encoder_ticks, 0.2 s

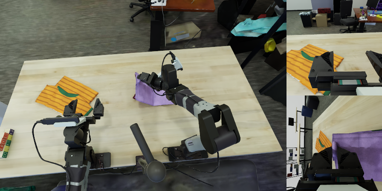R joints 17 82 44 10 -28 54, 382 -33 153, 61 67 -42, 1 -53 -85, 12. L joints -1 1 1 -2 1 2, 264 243 166, 100 -2 -4, -2 -100 -2, 93. Camera -112 -20 851, 48 -3 -87, -8 -100 -1
2236,2977,2548,2158,1728,2665,12,2039,2059,2055,2023,2059,2066,93

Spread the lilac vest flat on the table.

2300,3015,2557,2164,1863,2646,0,2039,2059,2055,2023,2059,2066,93
